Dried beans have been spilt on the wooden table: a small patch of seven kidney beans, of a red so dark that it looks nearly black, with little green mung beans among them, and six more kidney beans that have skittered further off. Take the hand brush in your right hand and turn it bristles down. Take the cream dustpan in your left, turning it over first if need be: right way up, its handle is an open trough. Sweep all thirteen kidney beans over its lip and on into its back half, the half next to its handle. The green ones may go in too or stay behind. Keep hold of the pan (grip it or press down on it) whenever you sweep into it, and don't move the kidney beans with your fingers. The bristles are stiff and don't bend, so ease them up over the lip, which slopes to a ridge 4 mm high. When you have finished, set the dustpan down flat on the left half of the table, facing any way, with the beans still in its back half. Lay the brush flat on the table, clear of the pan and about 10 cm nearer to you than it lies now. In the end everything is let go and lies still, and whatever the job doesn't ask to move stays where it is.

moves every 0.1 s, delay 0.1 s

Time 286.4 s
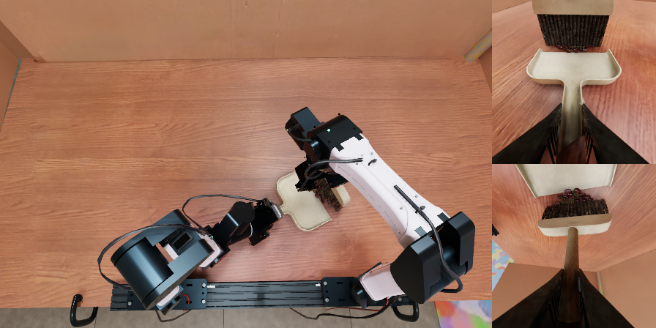C568 R565681318548585521465497594020 L528720291574556537545499411026

hold
hold
hold
hold
hold
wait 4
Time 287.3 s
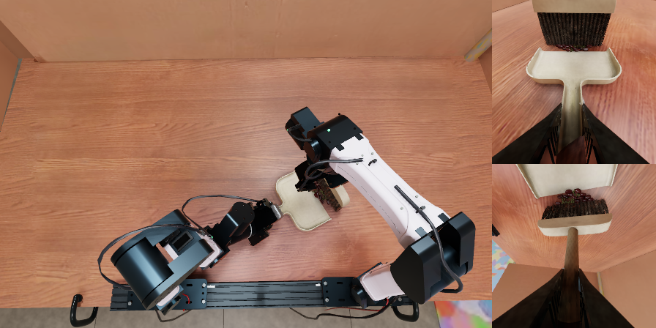C568 R565681318548585521465497594020 L528720291574556537546499411026

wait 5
R500502502501500500490
R499505503502500500490
R499510501502501500490
R500514498501502500490
R497515493
R494516490499503500490
R490515488498504499490
R487515487498504499490
R484514487497503500490
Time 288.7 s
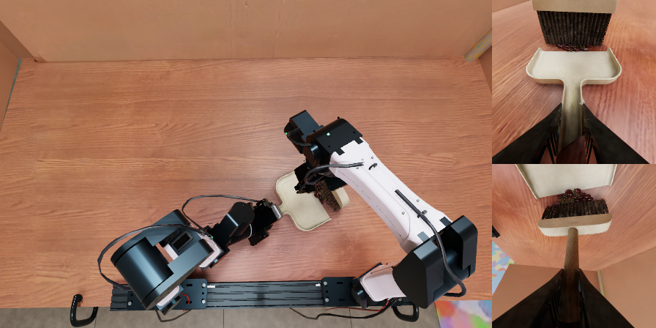C568 R564681316549584523466494594020 L528720291574556537546499411026

R483513488497503500490
R482513488496502501490
R480513488496502501490
R477513487495501501490
R475513486494501501490
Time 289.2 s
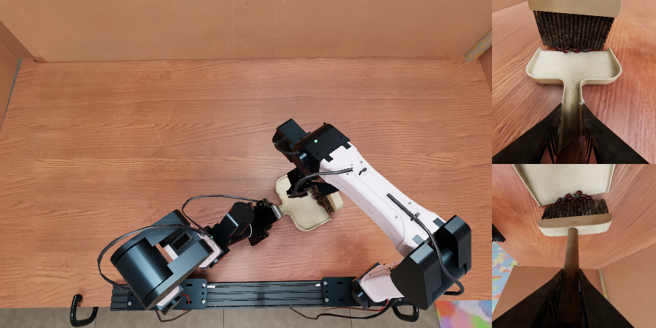C568 R560680313550583524468492595020 L528720291574556537546499411026

R473512484494501502490
R471512482494501503490
R469512482494501504490
R468513482493501504490
R473511485494501503490
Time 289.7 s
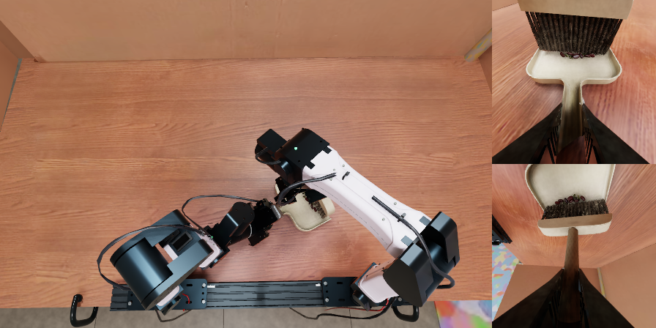C568 R552679309550583524467492594020 L528721291574556537546499411026

R479508489495500501490
R484506493496499501490
R486505497497497500490
R490506499498498499490
R494506500498498498490
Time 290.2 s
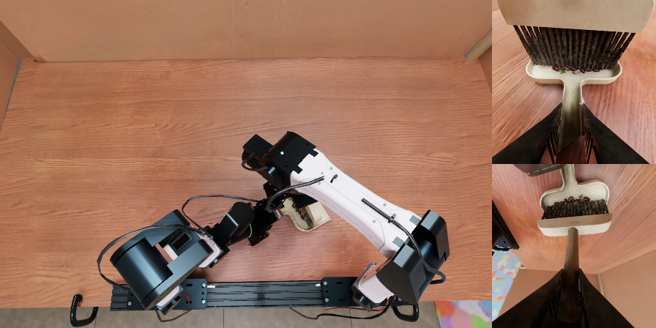C568 R545679306546586522467494594020 L528721291574557537546499411026

R496507500498498497490
R497507500498498497490
R497507500498498497490
R497507500498498497490
R497506500498498497490
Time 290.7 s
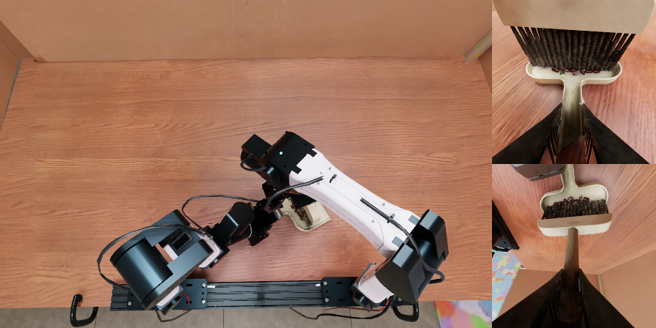C568 R545679306546586522467494594020 L528721291574557537546499411026

R498506500498499498490
R499506500
R500506500
R500506500
R501505499
R501505499
R501505499
R501505500
R501505499
R501505499
R501505499
R504503501
R507500503
R513495506498500500490
R518491509
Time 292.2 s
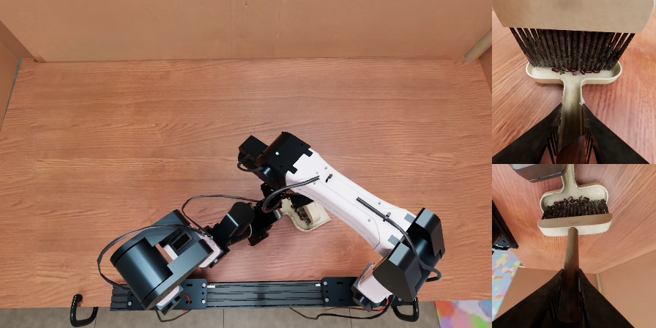C568 R545679307547586521466495594020 L528721291574557537546499411026

R530484515497500502490
R540477521
R554475530501500502490
R563475536504501501490
R576477537505503499490
